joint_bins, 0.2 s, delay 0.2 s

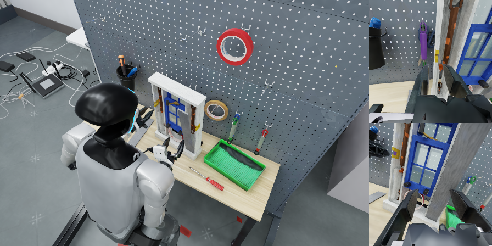R joints -6 3 24 18 -33 -30 -35, 269 -25 176, 97 16 19, 10 -95 31, 63. L joints -8 30 -18 -15 -23 -7 21, 325 146 216, 100 -9 0, -9 -100 2, 27. Camera -223 -360 1014, 55 32 -77, 51 -86 0

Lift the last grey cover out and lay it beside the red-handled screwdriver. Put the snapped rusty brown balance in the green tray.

123 130 128 133 129 115 113 200 125 121 124 132 141 112 129 82
